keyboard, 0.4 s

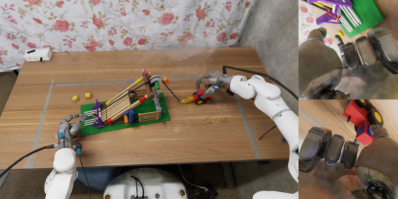R 265 830 603, -11 99 -1, 18 1 -98, 25, tips -44 -148 239, -42 -183 240, -19 -148 138, 2 -149 134, 22 -157 126. L -306 817 467, 60 37 70, -75 56 35, 22, tips -70 153 225, -69 183 225, -35 155 127, -17 158 124, 2 165 116. Camera 896, 0 83 56, 100 0 0

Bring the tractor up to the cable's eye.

R> a13 f1 s2 x25
